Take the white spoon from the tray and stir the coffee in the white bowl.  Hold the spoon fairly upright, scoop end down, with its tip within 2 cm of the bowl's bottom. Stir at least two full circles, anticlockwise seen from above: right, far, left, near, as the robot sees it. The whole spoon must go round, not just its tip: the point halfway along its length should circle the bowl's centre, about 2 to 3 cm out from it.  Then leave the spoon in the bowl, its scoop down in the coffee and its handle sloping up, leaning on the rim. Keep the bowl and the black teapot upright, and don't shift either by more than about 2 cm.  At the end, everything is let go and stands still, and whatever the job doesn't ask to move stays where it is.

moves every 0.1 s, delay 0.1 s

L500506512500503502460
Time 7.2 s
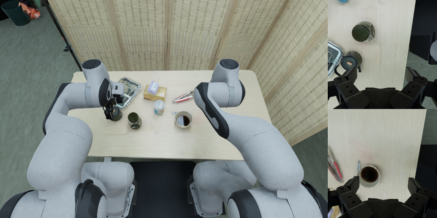C559 R565702373502600502503502400085e568618253 L440703369503600498505498400085e443617252

L499512523500506504460
L499524542500510507460
L498535558499514510461
L499544571498516511477
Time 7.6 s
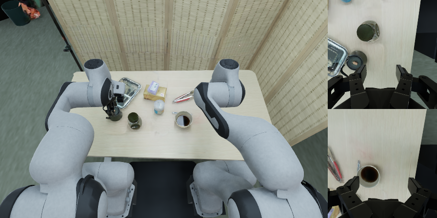C559 R565702373502600502503502400085e568618253 L439705375500600502500502400048e443616257

L500550579497517511485
L500554582497517511500
L499555583498516511500
L499555582499516510500
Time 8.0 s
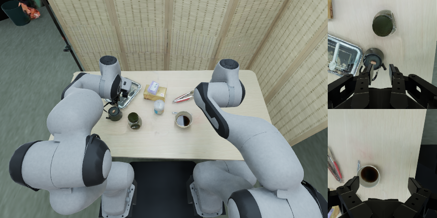C559 R565702373502600502503502400085e568618253 L438717395489599504485502401029e443610282

L499555581500516510500
L498556579500516510500
L498557577501515510500
L499561575502515510500
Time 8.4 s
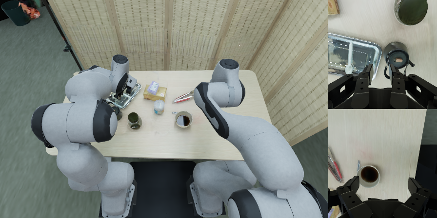C559 R565702373502600502503502400085e568618253 L437732417480598507469501405029e443614309

L499564573503515510500
L500565565504513508500
L499564559503510507500
L499557547502506505500
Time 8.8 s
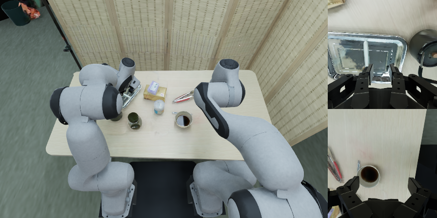C559 R565702373502600502503502400085e568618253 L437750436474596514454500411029e442624331

L498550539502503504500
L498538529502501503500
L498528521502500503500
L498517514501500503500
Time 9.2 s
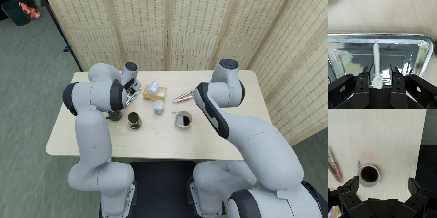C559 R565702373502600502503502400085e568618253 L437764445473595515451500413029e443634344

L498509510
L498504507
L498503505
L497504504
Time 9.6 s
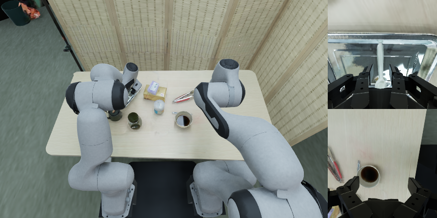C559 R565702373502600502503502400085e568618253 L437766447472595516450500413029e443636346

L497504503
L498505502
L499504502
L500503501
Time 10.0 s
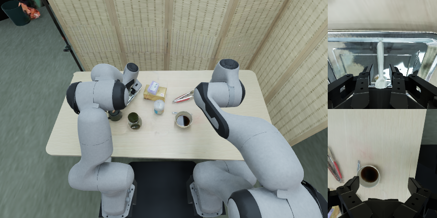C559 R565702373502600502503502400085e568618253 L436766448471594516450500413029e443637347

hold
hold
hold
hold
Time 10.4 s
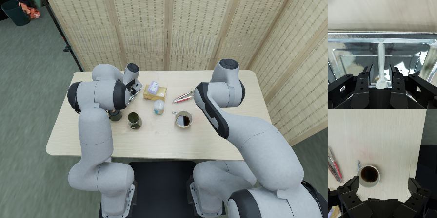C559 R565702373502600502503502400085e568618253 L436767448470594516451499413029e444637347

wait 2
L500502500
L499505500
L499506500
L500509501
L500510501
L501509502
L501510502
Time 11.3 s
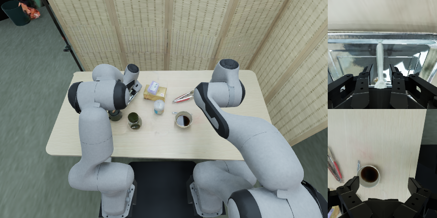C559 R565702373502600502503502400085e568618253 L436769448470594516451499413029e444638348

L501511503
L501509503
L502510504
L502511504
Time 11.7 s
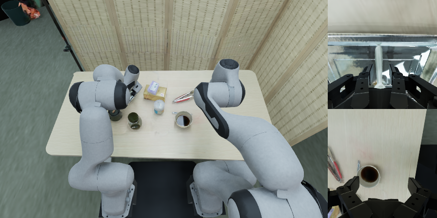C559 R565702373502600502503502400085e568618253 L435771448469594515451498413029e444639349

L502511504
L502512504
L502512504
L500500500500500500500
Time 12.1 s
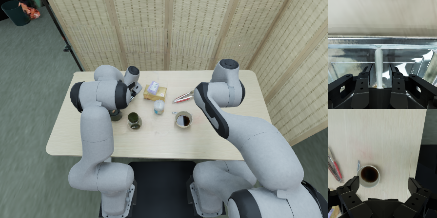C559 R565702373502600502503502400085e568618253 L435773448469594515451498413029e444641350

L500500500
hold
hold
L500500500500500500470
L500500500500500500470
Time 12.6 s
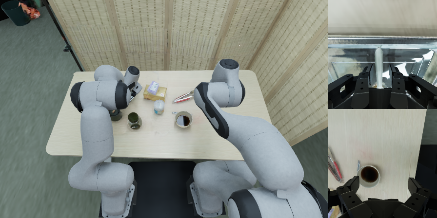C559 R565702373502600502503502400085e568618253 L435773448469594515451498413029e444641350

L500500500500500500471
L500501498500500500486
L500501498500500500487
L501501498500500500487
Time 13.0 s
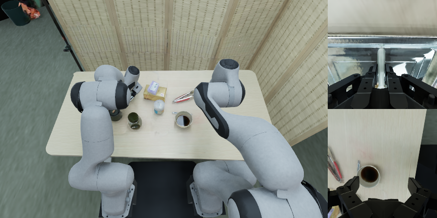C559 R565702373502600502503502400085e568618253 L435773448469594515451498413012e444641350

L501501498500500500487
L501501498
L501501498
L501501498
L501501498
L505487496499500498490
L509473494499501497490
L520454487493503489490
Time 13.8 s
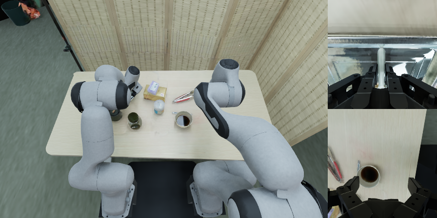C559 R565702373502600502503502400085e568618253 L436773448469594516451498413012e444640349

L530436480488506481490
L532432477486508479490
L528436477488508480490
L517457481492506486490
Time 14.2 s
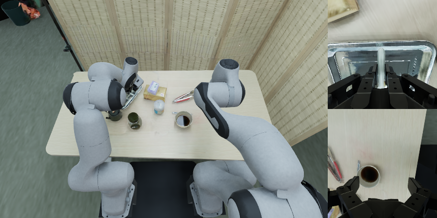C559 R565702373502600502503502400085e568618253 L445759445484598506448497415012e441634344

L510477486495505491490
L506491490497503494490
L505497493498503495490
L504496495499503496490
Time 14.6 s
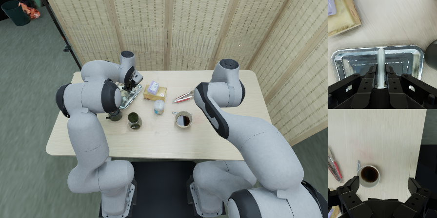C559 R565702373502600502503502400085e568618253 L447752442490599502446497416012e439630339

L503494497499503496490
L502494499500502497490
L500494499
L500494499
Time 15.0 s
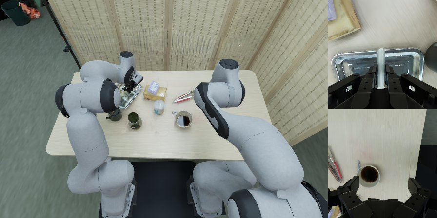C559 R565702373502600502503502400085e568618253 L448752442493600502444498417012e438630339

L500496499
L501498498
L501500498
hold
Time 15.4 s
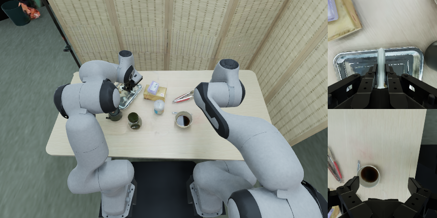C559 R565702373502600502503502400085e568618253 L448751442494600502444498417012e438629338

hold
hold
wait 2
L509490496497501496490
L518480491494502492490
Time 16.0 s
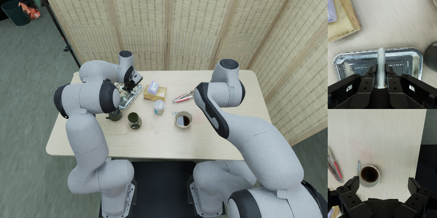C559 R565702373502600502503502400085e568618253 L448751441494600502444498417012e438629338

L534464482489505486490
L546451477486506482490
L557446472484508479490
L563447469483508478490
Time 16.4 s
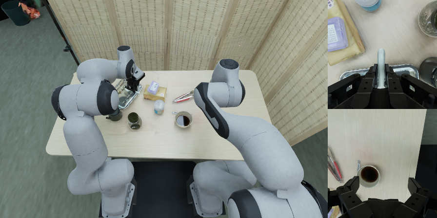C559 R565702373502600502503502400085e568618253 L460742434510599490440498420012e438626335

L568456466482508477490
L570463465481508477490
L572473464479509477490
L574479464478509477490
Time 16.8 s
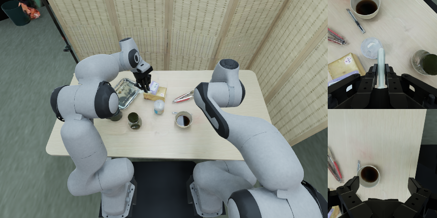C559 R565702373502600502503502400085e568618253 L483726422532590470433498425012e439624332

L576489466477508477490
L578497468476508477490
L579508468475508477490
L581515468473509477490
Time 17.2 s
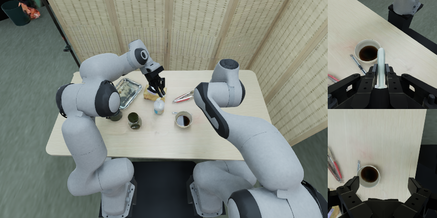C559 R565702373502600502503502400085e568618253 L507720407548571448427499432012e440628337

L576522472473509478490
L571526475474508479490
L557527484480506484490
L546527490485504489490
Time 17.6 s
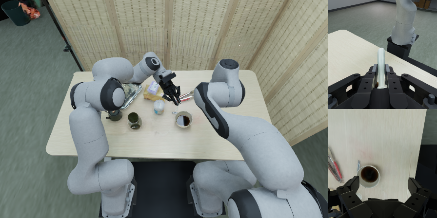C559 R565702373502600502503502400085e568618253 L530724395555544428421499439012e442639349

L527518499491502493490
L513509506495501496490
L504503509
L500501510
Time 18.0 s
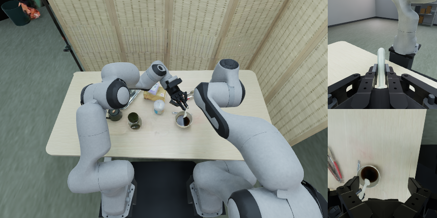C559 R565702373502600502503502400085e568618253 L540729392555532423419500442012e444649356

L500502509
L500504507
L500505506
L500506504
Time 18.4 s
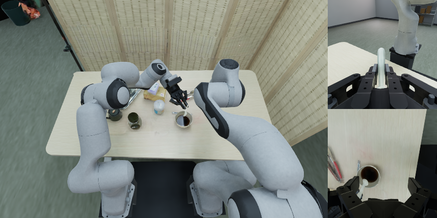C559 R565702373502600502503502400085e568618253 L539728393556532423419501441012e444650356

L500506503
L499504501
L499502500
hold
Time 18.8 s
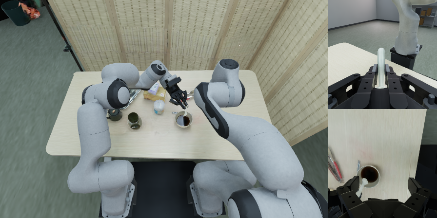C559 R565702373502600502503502400085e568618253 L540730394557530423419501441012e444652357

hold
hold
hold
L499500498
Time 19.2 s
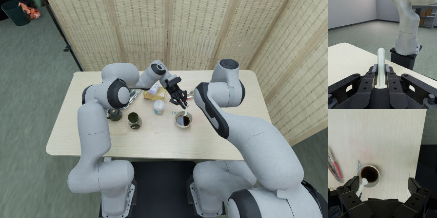C559 R565702373502600502503502400085e568618253 L540729394557530423419501441012e444652358

L498501499
L498500499
L498500500
hold
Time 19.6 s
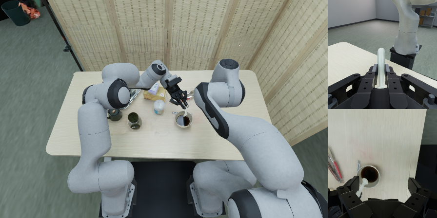C559 R565702373502600502503502400085e568618253 L540730394556530423419500441012e444652358

hold
hold
hold
hold
hold
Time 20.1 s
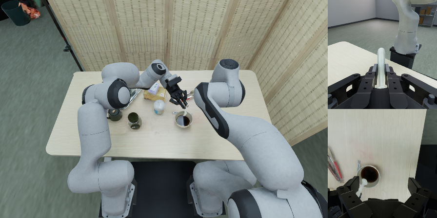C559 R565702373502600502503502400085e568618253 L539729394556531423419500441012e445652357

L500501498
L501510499
L503519500501500501490
L502530506
L502538512
L495542514
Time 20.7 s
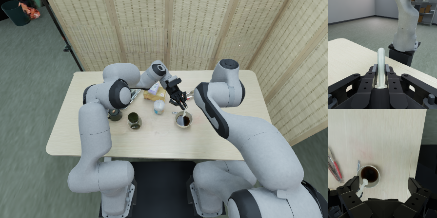C559 R565702373502600502503502400085e568618253 L538733394554534423419498442012e445652358

L488543515499499496490
L485535505499499495490
L485526495500499495490
L495515483500499495490
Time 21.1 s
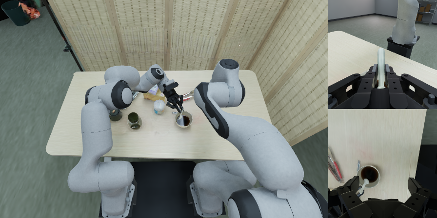C559 R565702373502600502503502400085e568618253 L534744395554534423419496442012e445657360

L504507475501499496490
L517502474501499496490
L527497477502499496490
L533495489502499496490
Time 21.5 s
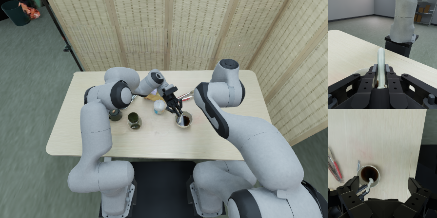C559 R565702373502600502503502400085e568618253 L534748390553533422418496443012e445657360

L536495500501498496490
L532496514500497496490
L529496526499496497490
L518498536498496496490
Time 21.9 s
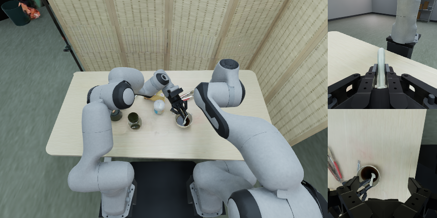C559 R565702373502600502503502400085e568618253 L542747388552536422417498444012e448656360

L508501540497496496490
L493503535496497496490
L483505529496498497490
L477506515497498497490
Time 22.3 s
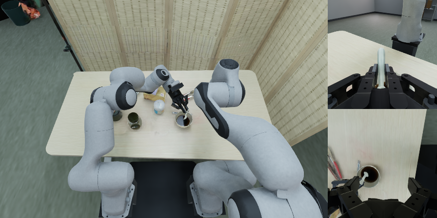C559 R565702373502600502503502400085e568618253 L542746397554536424418499442012e449660361

L474504504497499497490
L477502490498499497490
L480501478498500496490
L491500468499500496490
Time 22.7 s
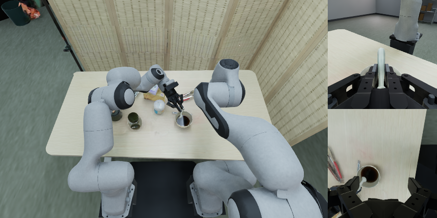C559 R565702373502600502503502400085e568618253 L535747399554534423419497441012e447661362

L501498463501500496490
L516497468501499496490
L526495474501498496490
L533494488501497496490
